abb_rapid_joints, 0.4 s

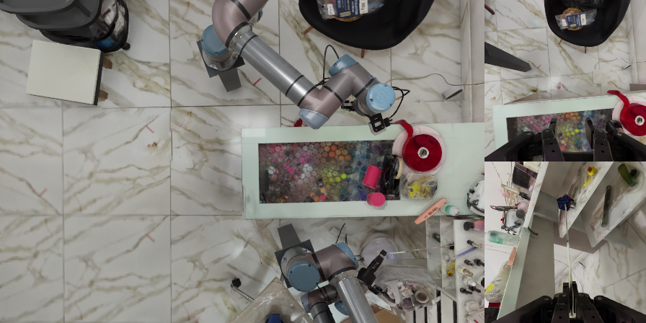R joints 2 -35 157 -170 -32 119, 362 -581 -82, 83 40 -40, -23 -40 -88, 6. L joints 27 -81 72 -80 -90 52, 366 44 402, 0 0 -100, 91 -42 0, 43. Camera 0 10 1981, -4 0 -100, 94 -35 -4
T_ROB_R: MoveAbsJ [2.3,-35.3,156.8,-170.2,-32.2,119.0], vmax, fine, tool0;
T_ROB_R: g_MoveTo 5.8;
T_ROB_L: MoveAbsJ [26.6,-81.4,71.5,-80.1,-89.5,52.0], vmax, fine, tool0;
T_ROB_L: g_MoveTo 43.4;

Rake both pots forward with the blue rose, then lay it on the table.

T_ROB_R: MoveAbsJ [0.6,-36.0,157.5,-168.4,-33.2,116.7], vmax, fine, tool0;
T_ROB_R: g_MoveTo 0.0;
T_ROB_L: g_MoveTo 43.8;
